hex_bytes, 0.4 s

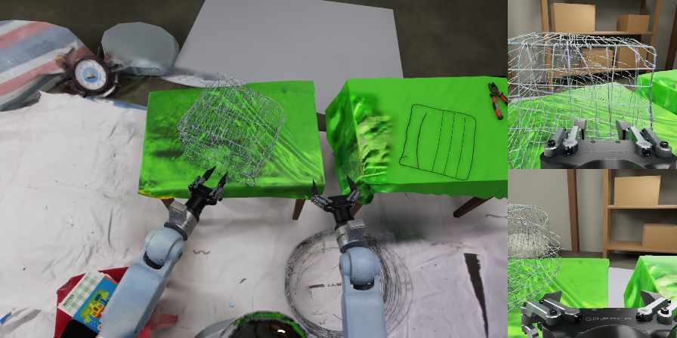R 228 1100 481, -14 25 96, 99 1 14, 103. L -106 1089 495, 44 28 85, 89 -2 -45, 41. Camera 1231, 0 91 42, 100 0 0

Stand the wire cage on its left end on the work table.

80080080080080080000082B81799C8387FD7EE9BE
